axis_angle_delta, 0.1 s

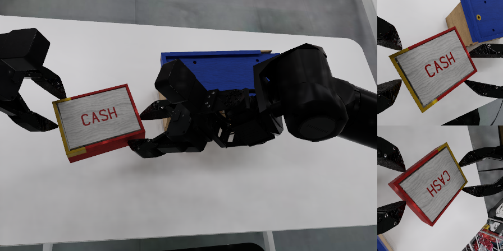R 428 182 146, 28 63 -72, 92 -40 1, 55. L 468 329 152, -3 -49 -87, -97 23 -9, 52. Camera 151 209 735, 43 -20 -88, -10 -98 17

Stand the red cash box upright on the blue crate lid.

right position: 0.8 -1.8 3.3; rotation: 0.68 -0.38 -0.63 1.4; gripper: 5.2
left position: 1.0 -3.2 2.9; rotation: -0.55 -0.28 -0.79 1.9; gripper: 5.2
